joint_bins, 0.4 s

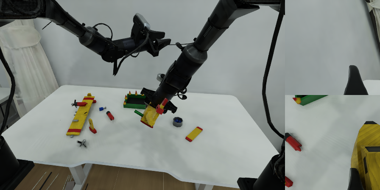R joints 40 112 -47 54 -5 3, 316 -47 148, 45 31 -84, -19 -88 -43, 44. L joints -30 115 -73 38 -52 -6, 423 -77 398, 47 -87 11, -80 -48 -37, 41. Camera -175 -57 511, 85 9 -52, 11 -99 0

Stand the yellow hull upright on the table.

149 130 139 128 102 106 0 128 128 128 128 128 128 104
